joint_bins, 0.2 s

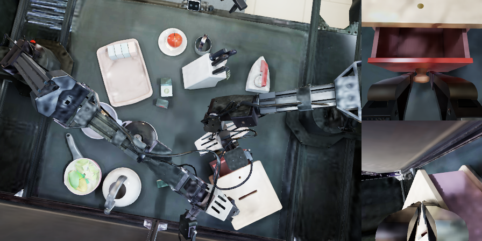R joints -26 52 -44 1 22 85, 327 216 123, 37 78 -51, -16 -49 -86, 0. L joints 12 14 23 34 71 -131, 173 176 58, 48 32 -82, 57 -82 1, 19. Camera 165 37 785, -9 -2 -100, -17 99 0

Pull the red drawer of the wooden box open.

128 128 128 128 128 128 0 118 133 120 123 135 122 17
